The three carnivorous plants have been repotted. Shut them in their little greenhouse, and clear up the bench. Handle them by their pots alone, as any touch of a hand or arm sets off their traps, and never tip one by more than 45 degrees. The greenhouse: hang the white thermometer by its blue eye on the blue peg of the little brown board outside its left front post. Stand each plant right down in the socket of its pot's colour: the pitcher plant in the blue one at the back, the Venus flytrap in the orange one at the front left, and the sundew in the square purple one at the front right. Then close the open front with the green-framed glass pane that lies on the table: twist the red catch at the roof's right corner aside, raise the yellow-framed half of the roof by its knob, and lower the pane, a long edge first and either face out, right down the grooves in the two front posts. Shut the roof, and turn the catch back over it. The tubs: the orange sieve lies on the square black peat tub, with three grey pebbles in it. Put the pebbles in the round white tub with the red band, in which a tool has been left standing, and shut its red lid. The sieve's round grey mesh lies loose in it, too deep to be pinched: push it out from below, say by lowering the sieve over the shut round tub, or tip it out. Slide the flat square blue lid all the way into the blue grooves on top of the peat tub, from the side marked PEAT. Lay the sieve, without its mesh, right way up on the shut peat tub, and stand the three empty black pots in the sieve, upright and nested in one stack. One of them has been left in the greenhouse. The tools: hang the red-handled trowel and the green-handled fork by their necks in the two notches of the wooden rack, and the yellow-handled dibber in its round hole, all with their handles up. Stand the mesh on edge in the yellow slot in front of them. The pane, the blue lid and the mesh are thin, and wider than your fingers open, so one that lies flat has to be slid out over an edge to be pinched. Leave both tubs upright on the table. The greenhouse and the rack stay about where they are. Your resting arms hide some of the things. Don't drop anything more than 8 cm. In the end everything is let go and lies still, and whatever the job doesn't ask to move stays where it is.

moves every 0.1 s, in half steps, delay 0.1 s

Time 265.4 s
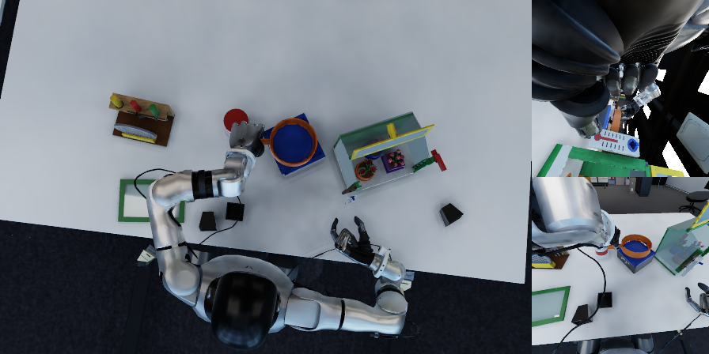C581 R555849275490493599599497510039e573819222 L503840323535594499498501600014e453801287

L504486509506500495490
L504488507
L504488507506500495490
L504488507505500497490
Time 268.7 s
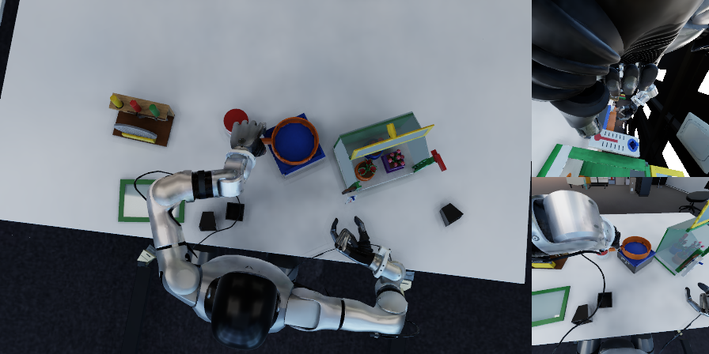C581 R555849275490493599599497510039e573819222 L503841324537593503499497600029e452803287

L481462480502522499500
L476468468506538500500
L480478446511562505514
L481484436514572508514
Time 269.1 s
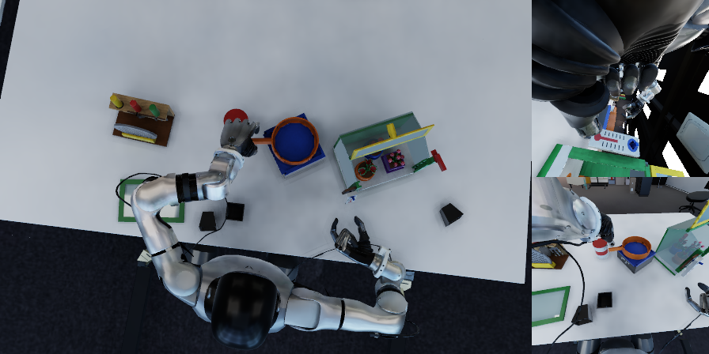C581 R555849275490493599599497510039e573819222 L499833322538593501512494599032e444796283

L487494423513582512517
L487502421512582516512
L490510420510582517514
L489516422507580519511
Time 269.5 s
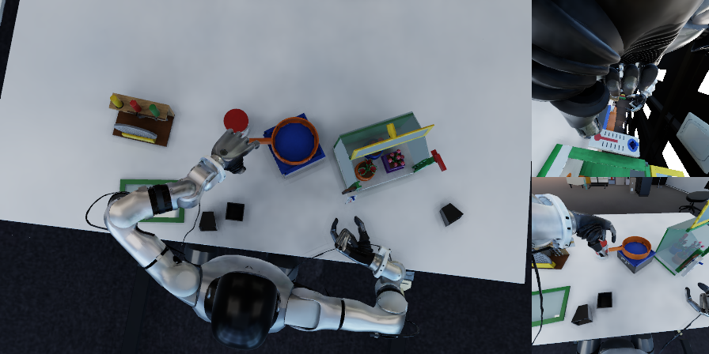C581 R555849275490493599599497510039e573819222 L495831310530595494555488583051e432793275

L487526423503578518510
L484528427502578515506
L480534432500576515500
L479538438499574512500
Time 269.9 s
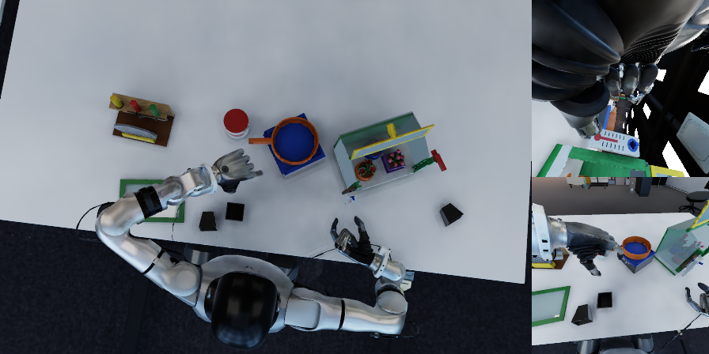C581 R555849275490493599599497510039e573819222 L493834297516598487588492548061e428793271

L478540446497566510500
L480538453494560507500
L481534463494548505500
L484530470493540502500
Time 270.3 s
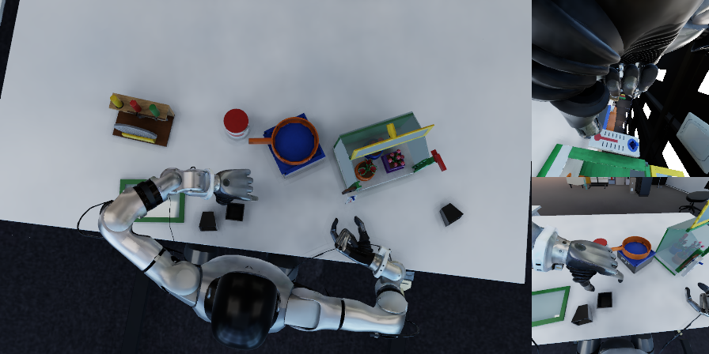C581 R555849275490493599599497510039e573819222 L489841288503599483600498508061e429795273

L487522480494528500500
L492516485494520500500
L496508493494508498500
L499504496
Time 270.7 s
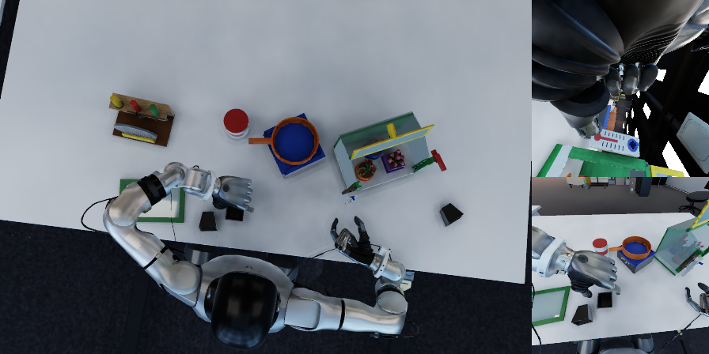C581 R555849275490493599599497510039e573819222 L487845284498598482599500490061e430797276

hold
hold
hold
L501514496
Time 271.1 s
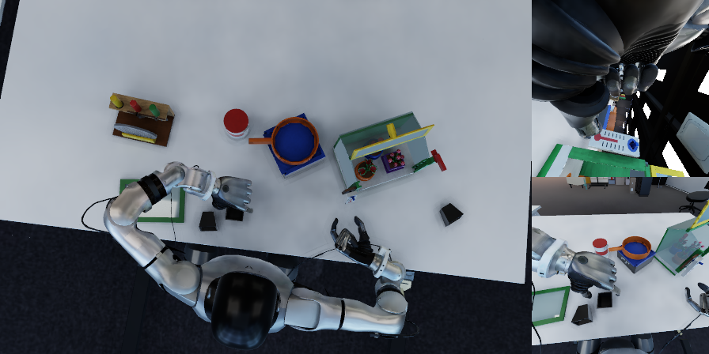C581 R555849275490493599599497510039e573819222 L487845284498598481599500489061e431798276

L502528494
L500538494
L500540492
L501536490
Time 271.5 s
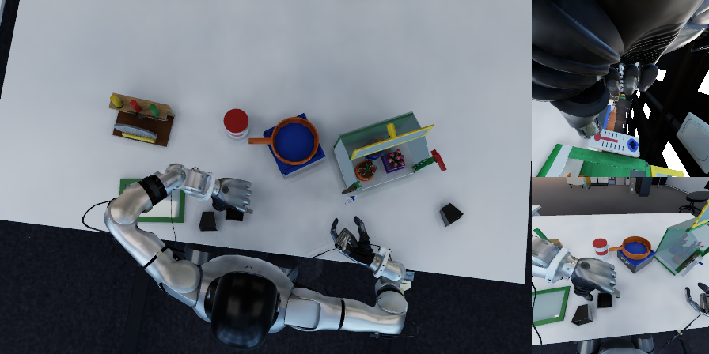C581 R555849275490493599599497510039e573819222 L487850283499598479600499490061e430800276

L500532492
L501518496
L501508498
L501502498500502500460
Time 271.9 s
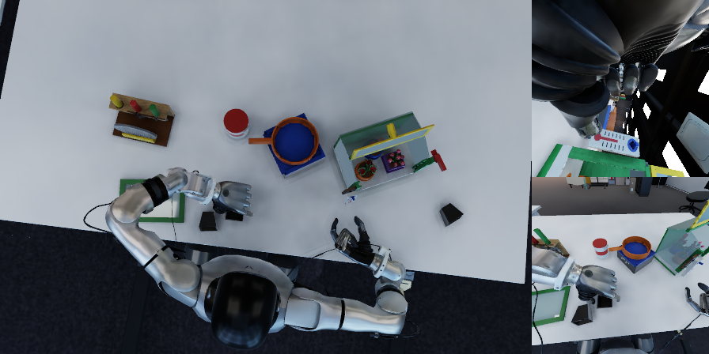C581 R555849275490493599599497510039e573819222 L486855282499598480600499490061e430803276

L501502498498500499460
L501502498498500499460
L501500498498500499462
L501500498500500500462
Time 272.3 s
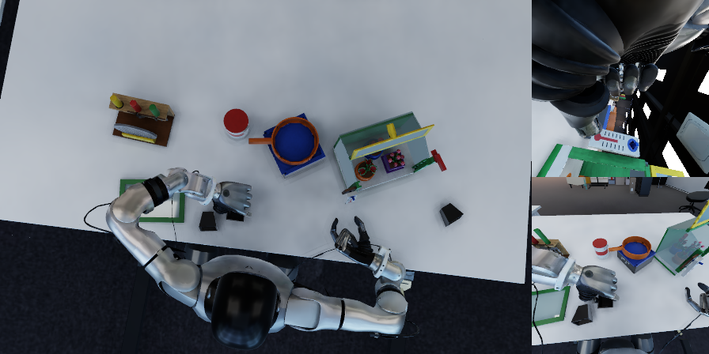C581 R555849275490493599599497510039e573819222 L487855282499598480599499490041e431802277

L501500498500500500462
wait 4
L500476500
L500454500
L512438510499492498490
L522438517499482496490
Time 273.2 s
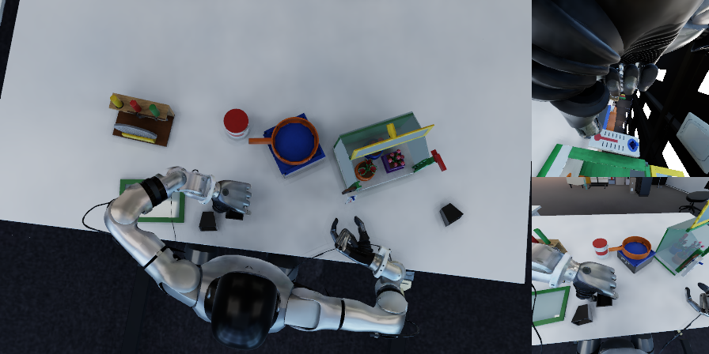C581 R555849275490493599599497510039e573819222 L486850283498598481600500491041e430800276

L549426547502460492490
L566412573504442493490
L583410595502430494490
L587416609499422496490
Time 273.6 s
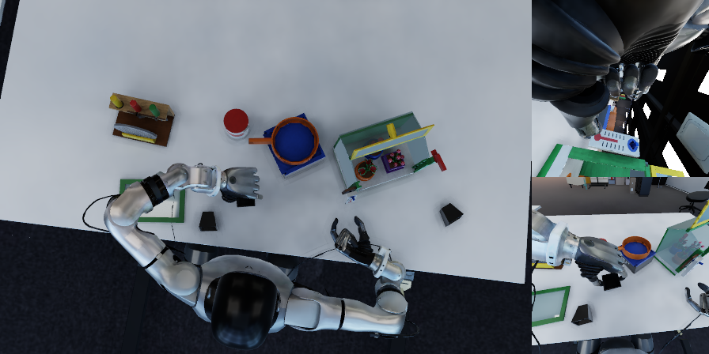C581 R555849275490493599599497510039e573819222 L495838291505598483599498514041e433795277

L588434621497418497490
L585446629496414499490
L577470620498420499490
L569486614501424498490
